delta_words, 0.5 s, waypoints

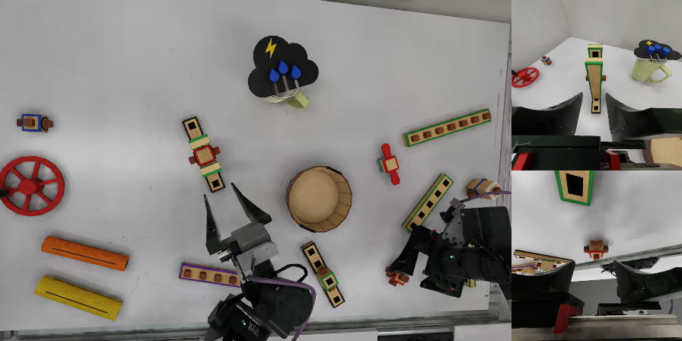R 451 642 -264, -12 97 -23, 89 0 -46, 82. L 34 567 -76, -40 12 91, 92 3 39, 46. Camera 702, 16 98 -6, 99 -16 0

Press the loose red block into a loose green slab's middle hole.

R down 33 near 13 tipaway 0 close 1 L tipaway 0 open 1
